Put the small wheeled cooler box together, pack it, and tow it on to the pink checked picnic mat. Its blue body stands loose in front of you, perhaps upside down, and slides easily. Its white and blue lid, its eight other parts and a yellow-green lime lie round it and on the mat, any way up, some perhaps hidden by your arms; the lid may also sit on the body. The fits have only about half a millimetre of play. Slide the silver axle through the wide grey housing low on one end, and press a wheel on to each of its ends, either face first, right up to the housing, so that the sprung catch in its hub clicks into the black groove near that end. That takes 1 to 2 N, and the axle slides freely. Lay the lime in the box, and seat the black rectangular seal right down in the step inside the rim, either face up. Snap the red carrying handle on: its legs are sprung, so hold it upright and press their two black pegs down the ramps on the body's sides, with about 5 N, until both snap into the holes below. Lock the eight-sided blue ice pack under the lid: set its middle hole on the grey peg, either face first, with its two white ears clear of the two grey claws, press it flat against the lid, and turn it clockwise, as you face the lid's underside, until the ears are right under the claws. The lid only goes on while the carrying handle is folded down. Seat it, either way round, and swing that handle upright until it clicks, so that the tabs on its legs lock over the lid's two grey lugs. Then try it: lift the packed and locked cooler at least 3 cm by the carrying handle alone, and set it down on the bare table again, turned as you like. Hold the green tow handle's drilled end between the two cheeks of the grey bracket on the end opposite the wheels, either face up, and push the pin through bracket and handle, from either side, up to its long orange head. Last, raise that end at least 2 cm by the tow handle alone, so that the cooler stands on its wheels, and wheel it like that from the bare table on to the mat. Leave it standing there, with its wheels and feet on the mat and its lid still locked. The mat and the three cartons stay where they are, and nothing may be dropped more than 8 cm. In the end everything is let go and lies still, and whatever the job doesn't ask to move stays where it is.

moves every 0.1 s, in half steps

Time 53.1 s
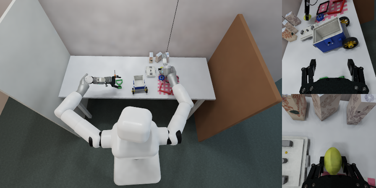C562 R557801475497578563599495511037e584743357 L461778422588543521500545411070e383729334

R463470476501478492490
R461470474501476492490
R453466466500470490490
R465472476501478492490
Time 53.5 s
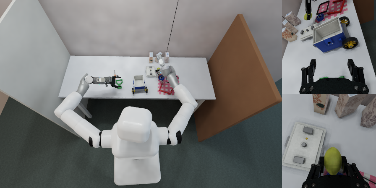C562 R549796469491578562595489529037e589740355 L461778422588543521500545411070e383729334

R463474476501478492490
R455472465500470488490
R465474476501478492490
R465476476501478492490
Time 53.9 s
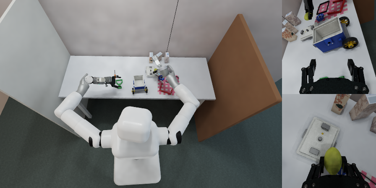C562 R542793463486580559588483544037e592737354 L461778422588543521500545411070e383729334

R457474465500470490490
R465478476501478494490
R467478475501478492490
R455476463500470488490e504454501
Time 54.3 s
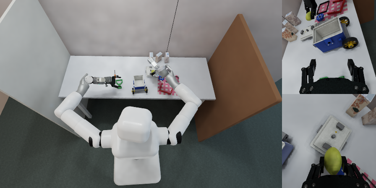C562 R536790458481581556580479557037e593733354 L461778422588543521500545411070e383729334

R442470458500464488490e503448504
R448470458501464486490
R448474458501464486490
R444474457500464488490
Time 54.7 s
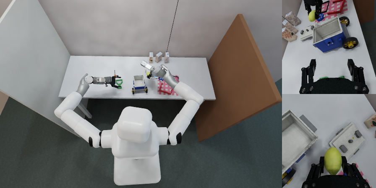C562 R524786447475584548558473577037e593724354 L461778422588543521500545411070e383729334

R442476458500464488490
R442478458501464486490
R443482455501464486490
R443484455500464488490
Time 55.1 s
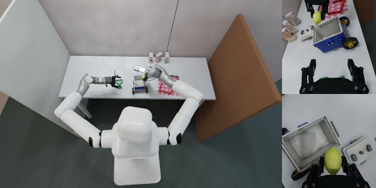C562 R514783439472586542537469588037e590717356 L461778422588543521500545411070e383729334

R447504465500468488490
R451522476500472490490
R466542492499484494490
R484550511
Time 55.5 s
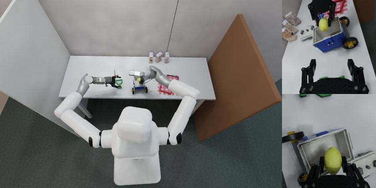C562 R504788434470588536518468593037e585716359 L461778422588543521500545411070e383729334

R491556516
R490548514
R492536512
R494528509
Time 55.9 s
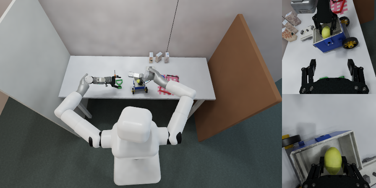C562 R502797436470589536518468593037e581720361 L461778422588543521500545411070e383729334

R494524509
R495520507
R497516507
R497514507
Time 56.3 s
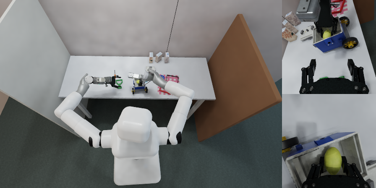C562 R502801437470589536518468593037e580722362 L461778422588543521500545411070e383729334

R495512507
R497510505
R497508505
R497508505
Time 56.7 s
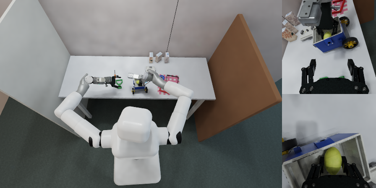C562 R501804438470589536518468593037e579724362 L461778422588543521500545411070e383729334

R497504505502500500514
R498500502502500500506
hold
hold
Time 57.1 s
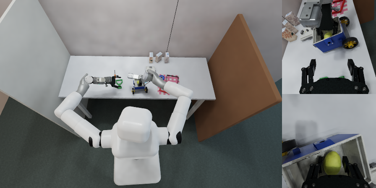C562 R501804438471588536518468593043e579724362 L461778422588543521500545411070e383729334

hold
hold
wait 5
R510454490
R520410478
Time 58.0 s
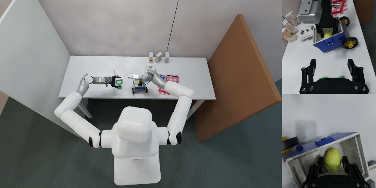C562 R502799437471589536518468593043e581722361 L461778422588543521500545411070e383729334

R523400482503508506500
R524416488504516509500
R532448496504526511500
R537466504506532513500
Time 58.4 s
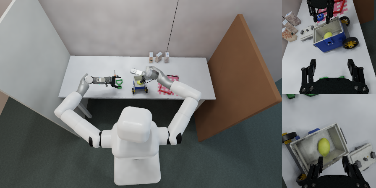C562 R509784436472585544534466588043e590719356 L461778422588543521500545411070e383729334

R541488503505534515468
R543494502505534515468
R545498504505534515479
R546500506505534515495
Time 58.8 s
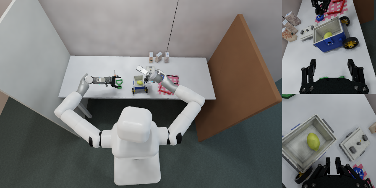C562 R518782437475580554558467574012e597726351 L461778422588543521500545411070e383729334

R550504507505534515500
R550506507505534515500e530518472
R552508509505534515500e526510473
R555508513506534513500
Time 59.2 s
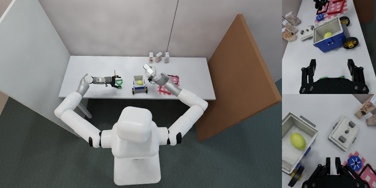C562 R527782439481576562576471558012e602731347 L461778422588543521500545411070e383729334

R555512513507534515500
R555516511505534517500
R559518512505536515500
R559518514505536515500
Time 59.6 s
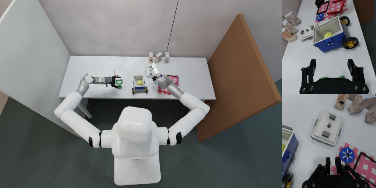C562 R539784443490571570591478535012e606735342 L461778422588543521500545411070e383729334

R557522514505534515500
R562526515505536515500
R566530517505536515500
R568532516504536513500
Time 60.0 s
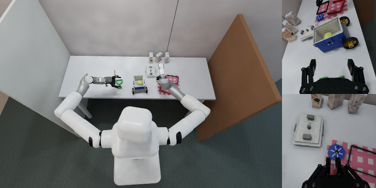C562 R553789446502567574599489508012e607739339 L461778422588543521500545411070e383729334

R568534516504534513500
R560534516504530511500
R549530512504524509500
R532530510501516506500
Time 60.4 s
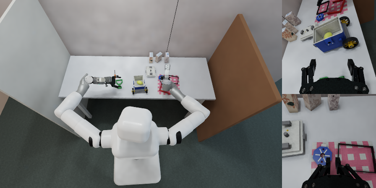C562 R563794449511565575599496489012e607742338 L461778422588543521500545411070e383729334

R522528510501510504500
R518526511501508504500
R516522507501506504500
R513520506
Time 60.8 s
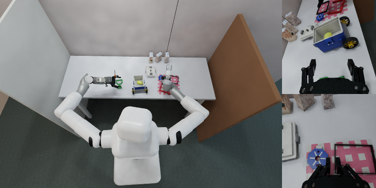C562 R566798451513564575599499484012e607743338 L461778422588543521500545411070e383729334

R511518506500504502500
R511516504
R509516505500504502500
R511516504
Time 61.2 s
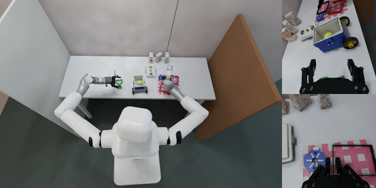C562 R568800452514564576598500482012e606744338 L461778422588543521500545411070e383729334

R507512503498504500500
R504508501e496512499
R500504500
R504504499
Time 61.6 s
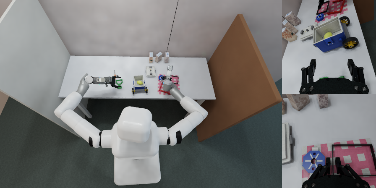C562 R568801453515564575598500480012e605746338 L461778422588543521500545411070e383729334

R502504500
R502504500
hold
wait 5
R501516506
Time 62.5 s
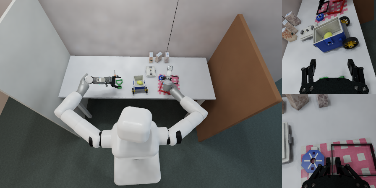C562 R569802453515565575598500480012e605746338 L461778422588543521500545411070e383729334

R504534509
R504544511
R504542513
R504526509
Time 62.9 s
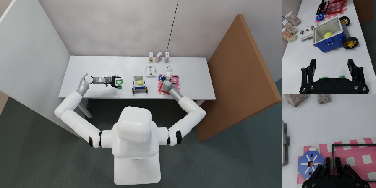C562 R569809456515564575598500480012e603748340 L461778422588543521500545411070e383729334

R503516506
R502506502
hold
R500502500500498500488
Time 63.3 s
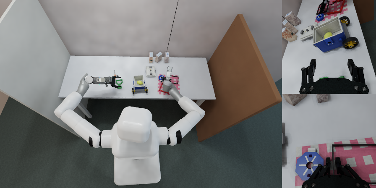C562 R569810456515565575598500480008e602749340 L461778422588543521500545411070e383729334

R500500500500498500488
hold
hold
hold
